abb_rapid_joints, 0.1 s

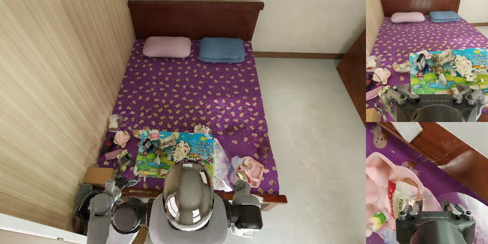R joints -66 81 41 47 136 13 22, 376 -401 26, 39 -10 -92, -47 83 -30, 40. L joints 129 -72 -74 -136 -29 32 31, 294 337 511, 77 -22 -60, -25 -97 4, 102. Camera -157 3 1712, 56 2 -83, 0 -100 -2
T_ROB_R: MoveAbsJ [-65.7,81.1,41.4,47.1,135.8,13.5,22.4], vmax, fine, tool0;
T_ROB_R: g_MoveTo 40.4;
T_ROB_L: MoveAbsJ [129.3,-72.2,-73.8,-135.8,-29.0,31.7,30.6], vmax, fine, tool0;
T_ROB_L: g_MoveTo 101.8;

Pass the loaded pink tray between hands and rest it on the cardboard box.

T_ROB_R: MoveAbsJ [-65.9,81.2,41.5,47.4,136.1,13.9,22.3], vmax, fine, tool0;
T_ROB_R: g_MoveTo 53.2;
